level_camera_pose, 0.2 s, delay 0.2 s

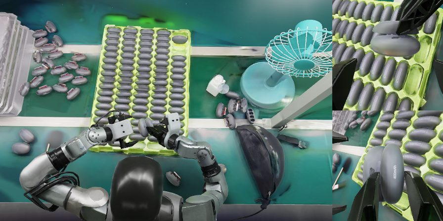R -41 951 270, -69 47 54, 69 65 32, 26. L -106 923 256, 68 66 33, 27 20 -94, 81. Camera 1083, 1 94 33, 100 -1 0
R490738317431547554569565532026 L474731314568566533527520406081

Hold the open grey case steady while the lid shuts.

R490738318430547554569565532000 L476733315568566532525520405082
